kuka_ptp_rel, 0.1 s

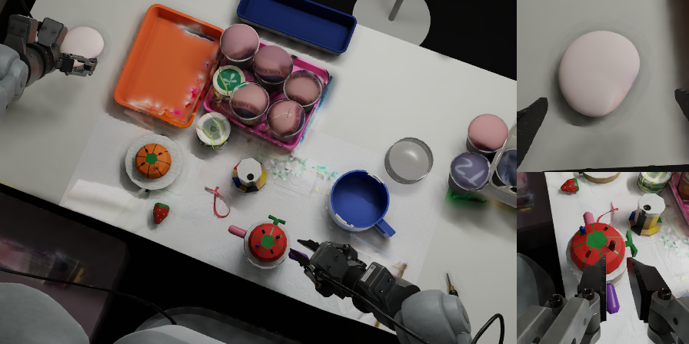R joints -79 56 3 112 -8 -23 -43, 256 10 180, 19 68 -70, 96 -27 0, 20. L joints 36 -32 31 -49 -72 17 12, 475 580 58, 46 1 -89, 3 -100 1, 100. Camera 141 41 1317, 19 7 -98, 36 -93 0

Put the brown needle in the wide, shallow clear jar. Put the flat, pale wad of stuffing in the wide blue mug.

R: PTP_REL {A1 0.45, A2 0.12, A3 -0.39, A4 -0.10, A5 -0.18, A6 -0.07, A7 -0.24}
R: GRIP(19.6)
L: PTP_REL {A1 -0.30, A2 -0.32, A3 -0.04, A4 0.62, A5 -0.05, A6 0.37, A7 -0.06}
L: GRIP(100.3)
